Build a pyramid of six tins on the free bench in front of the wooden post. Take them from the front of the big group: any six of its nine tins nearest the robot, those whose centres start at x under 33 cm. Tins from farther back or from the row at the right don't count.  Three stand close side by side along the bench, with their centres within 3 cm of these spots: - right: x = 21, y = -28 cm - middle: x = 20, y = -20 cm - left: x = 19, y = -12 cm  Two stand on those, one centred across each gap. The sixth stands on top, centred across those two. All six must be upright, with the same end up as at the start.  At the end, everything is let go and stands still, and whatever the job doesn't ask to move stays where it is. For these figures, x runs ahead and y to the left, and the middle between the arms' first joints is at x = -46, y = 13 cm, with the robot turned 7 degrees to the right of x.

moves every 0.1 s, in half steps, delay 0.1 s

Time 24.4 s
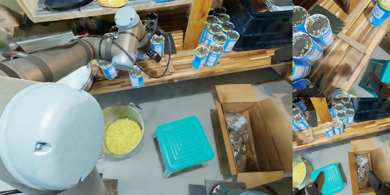C563 R592588321502589545600501494087 L494656382528592528572500431087

L394516415
L424514432501500498500
L455508457
L482504482
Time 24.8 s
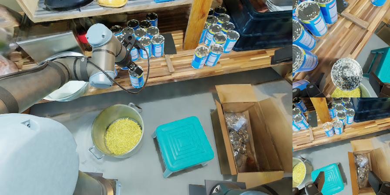C563 R592588321502589545600501494087 L478658369528591529572499431087

L495502496
hold
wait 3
L505512504
L509522508
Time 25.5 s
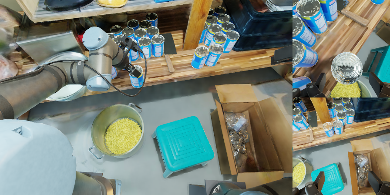C563 R592588321502589545600501494087 L477658369528591529572500431087

L512524508500498500500
L512524508
L511526509
L511534509
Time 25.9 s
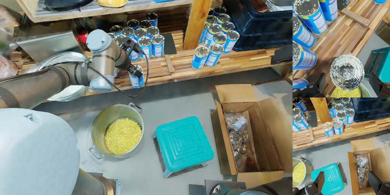C563 R592588321502589545600501494087 L479663370528591530573500431087

L511532509
L509530508
L509526508
L505518507
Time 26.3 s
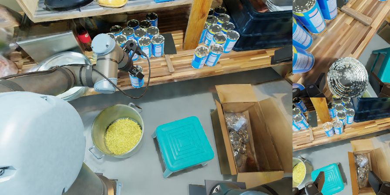C563 R592588321502589545600501494087 L481667372528591530573500431087

L505512504
L502510504
L503508503500500500465
L503504503500500500465
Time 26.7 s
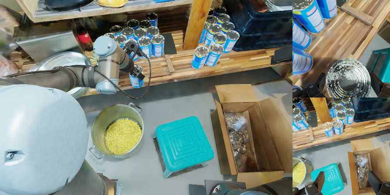C563 R592588321502589545600501494087 L481670372528591529573500431087

L502500501500500500467
L502502501500500500477
L502502501500500500477
L502502501500500500477
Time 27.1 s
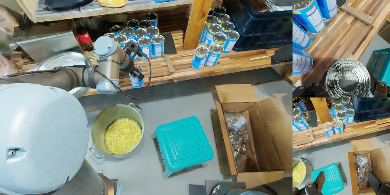C563 R592588321502589545600501494087 L481670372528591530573500431075

L500490500
L500478500
L500466500
L500460503
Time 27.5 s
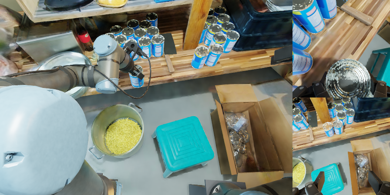C563 R592588321502589545600501494087 L481668372528591529573499431075

L502462501
L502462501
L500474503
L500484503
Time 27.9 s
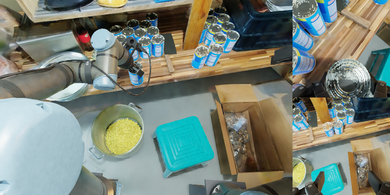C563 R592588321502589545600501494087 L481662372528591529573499431075

L502496501
L502496501
L502496501
L500496503
L500496503
L500496503
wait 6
L511498509
L544494535
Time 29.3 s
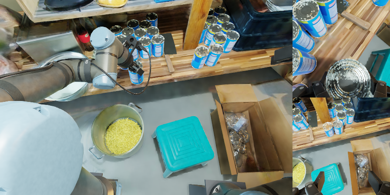C563 R592588321502589545600501494087 L482661373528591530573500431075

L591490570
L641492594
L681496599499500502490
L711504591
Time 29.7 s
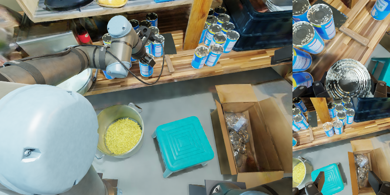C563 R592588321502589545600501494087 L504658388528591530573500431075

L721512571
L711518549
L675518526
L617516511
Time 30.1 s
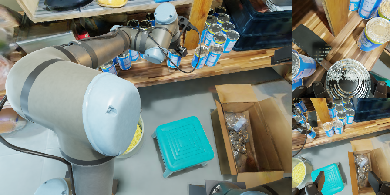C563 R592588321502589545600501494087 L538660398528591530573500431075

L551512502
L511508499
L498506499
L498506499
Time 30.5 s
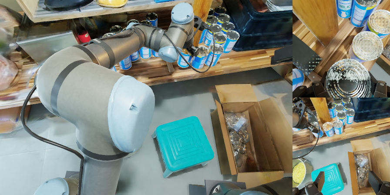C563 R592588321502589545600501494087 L548661399528591530573500431075

L498506499
L498506499
L498506499
L498506499
L500504500
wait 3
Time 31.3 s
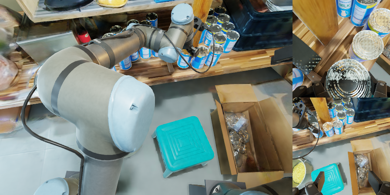C563 R592588321502589545600501494087 L548661398528591529573500431075

hold
L503512503
L507522504
L510530503501502498490
L513530503
L513532500
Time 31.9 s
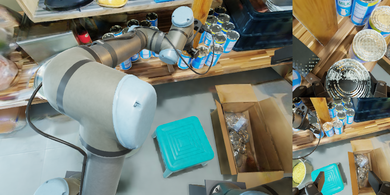C563 R592588321502589545600501494087 L549665399528591530573500431075

L511532499
L507520501
L502514501
L502508501498500499514
